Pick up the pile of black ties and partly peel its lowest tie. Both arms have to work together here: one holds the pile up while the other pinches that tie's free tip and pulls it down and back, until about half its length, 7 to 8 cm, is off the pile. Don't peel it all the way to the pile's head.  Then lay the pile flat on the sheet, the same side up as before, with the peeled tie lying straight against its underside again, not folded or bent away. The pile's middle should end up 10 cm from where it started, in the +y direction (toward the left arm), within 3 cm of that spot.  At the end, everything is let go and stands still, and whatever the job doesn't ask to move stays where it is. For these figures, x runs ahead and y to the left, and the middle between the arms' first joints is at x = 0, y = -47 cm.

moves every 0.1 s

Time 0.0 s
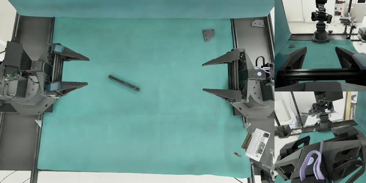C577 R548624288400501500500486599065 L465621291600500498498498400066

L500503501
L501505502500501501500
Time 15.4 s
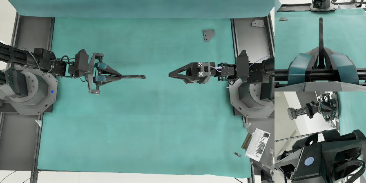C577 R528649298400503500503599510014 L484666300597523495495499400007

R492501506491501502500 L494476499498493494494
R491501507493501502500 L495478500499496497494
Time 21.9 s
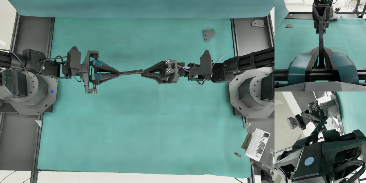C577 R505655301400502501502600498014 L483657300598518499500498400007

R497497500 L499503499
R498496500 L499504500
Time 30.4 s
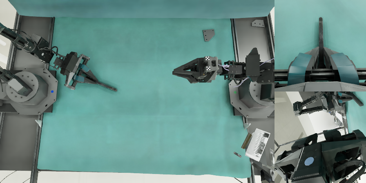C577 R530640298400500501500600500018 L456692302579552466461498408007

R500506500 L499506504
R500507499 L498505503
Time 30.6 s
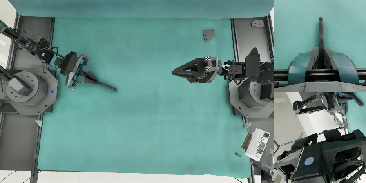C577 R530640298400500501500600500018 L456693302579551466461499408007

R500506499 L498505503
R500507499 L498504503
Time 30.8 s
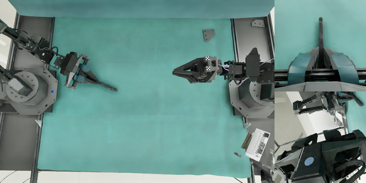C577 R530640298400500501500600500018 L456693302579551466461499408007

R500507499 L498504503
R500506499 L498505503
R500507499 L498504503
R500507499 L498504503
R500507499 L498504503
R500507499 L498505503
R500506499 L498504503
R500507499 L498504503
R500507499 L498504503
R500507499 L497505503500498502532
R500507499 L498505503500498502532
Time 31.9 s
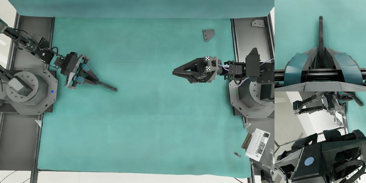C577 R530640298400500501500600500018 L456693302579552467462498408024

R500507499 L498503503500499501523
R500506499 L499501502500499501505
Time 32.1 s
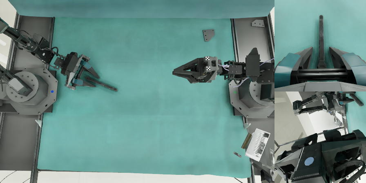C577 R530640298400500501500600500018 L456694302579552467462498408037

R500507499 L498501501
R500507499 L499501503
R500507499 L499501502
R500507499 L498494502
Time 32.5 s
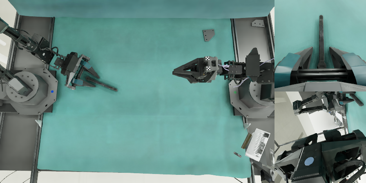C577 R530640298400500501500600500018 L456694302578552466462498408037

R500507499 L498488502
R500505499 L497475504500499498500
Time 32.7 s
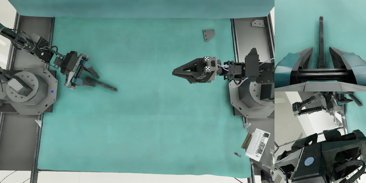C577 R530641297400501501501600500018 L455691303578552466462497407037

R501503499 L496466504500499496500
L493458504499499493500
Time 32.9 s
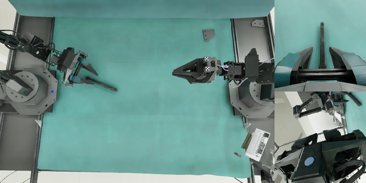C577 R530641297400501501501600499018 L455685304580550466463498407037

L492455502497500490500
L492462502497500490500
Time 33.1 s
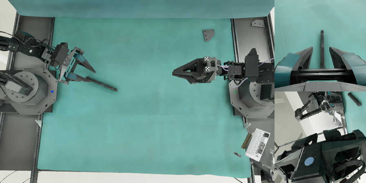C577 R530641297400501501501600499018 L454677304583544465462498407037

L493470501497499491500
L496483501498499495500
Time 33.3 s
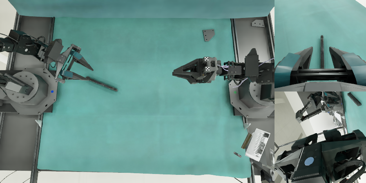C577 R530641297400501501501600499018 L453672304585539465462499407037

L497493500
L498498500
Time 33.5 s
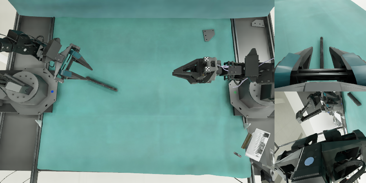C577 R531642297400501501501600499018 L453671304585538464462499408037

L498499501
L499499501
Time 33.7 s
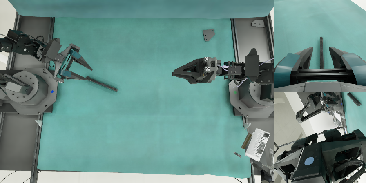C577 R531642297400501501501600499018 L453671304585538464462499408037

hold
hold
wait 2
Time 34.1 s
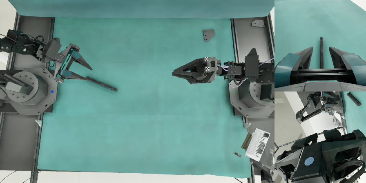C577 R531642297400501501501600499018 L453671304585538464462499408037

hold
hold
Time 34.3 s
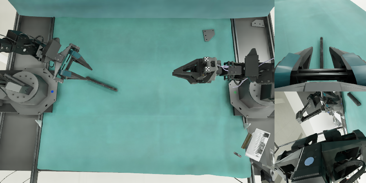C577 R531642297400501501501600499018 L453671304585538465462498407037

hold
hold
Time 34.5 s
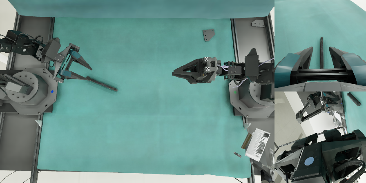C577 R531642297400501501501600499018 L453671304586538465463498407037

hold
hold
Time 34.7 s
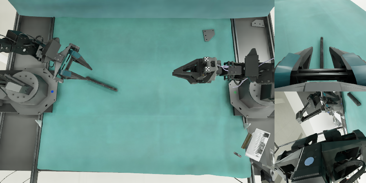C577 R531642297400501501501600499018 L453671304586538465463498407037

hold
hold
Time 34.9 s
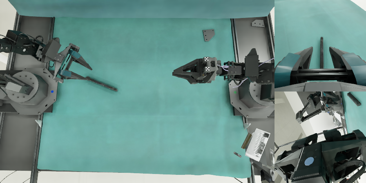C577 R531642297400501501501600499018 L453671304586538465463498407037

done
